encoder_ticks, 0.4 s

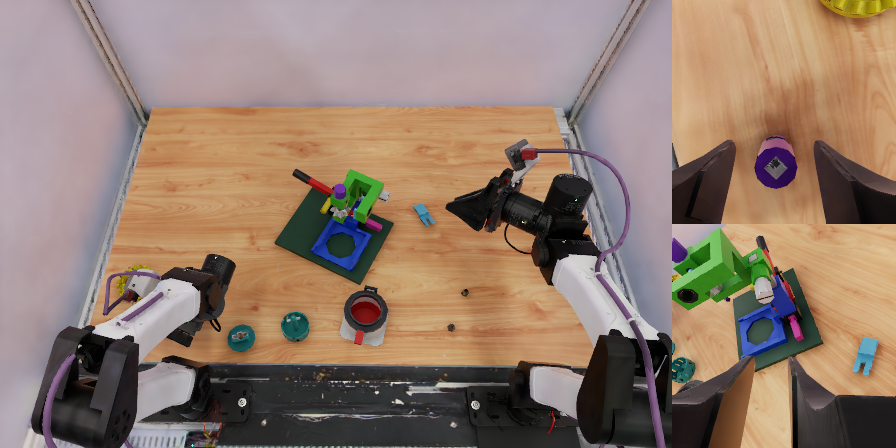R joints -4 68 38 14 -55 10, 323 -184 215, 61 78 -17, 68 -62 -40, 27. L joints -13 67 24 -46 -45 -89, 158 364 29, 17 69 -71, 97 -24 1, 59. Camera -172 22 954, 52 2 -86, 1 -100 -2
2003,2827,2477,2205,1427,2160,27,1897,2810,2323,1522,1533,1032,59

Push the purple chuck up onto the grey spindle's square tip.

2003,2827,2477,2205,1427,2160,28,1898,2809,2324,1520,1539,1035,10
